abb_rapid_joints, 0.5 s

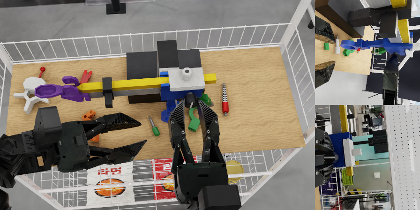R joints 5 -12 40 -107 -10 1 -42, 512 -42 186, 100 0 0, 0 -100 -9, 21. L joints -32 41 -57 -73 38 -7 -45, 507 56 79, 24 -91 -34, -97 -26 0, 35. Camera 239 38 774, 43 -3 -90, -8 -100 0
T_ROB_R: MoveAbsJ [5.4,-11.8,39.7,-106.6,-9.7,1.4,-41.9], vmax, fine, tool0;
T_ROB_R: g_MoveTo 21.3;
T_ROB_L: MoveAbsJ [-32.1,40.5,-56.6,-73.4,37.7,-6.5,-44.7], vmax, fine, tool0;
T_ROB_L: g_MoveTo 34.7;

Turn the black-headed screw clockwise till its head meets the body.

T_ROB_R: MoveAbsJ [6.6,-9.3,38.3,-103.3,-17.0,-8.9,-38.3], vmax, fine, tool0;
T_ROB_R: g_MoveTo 0.0;
T_ROB_L: g_MoveTo 36.2;
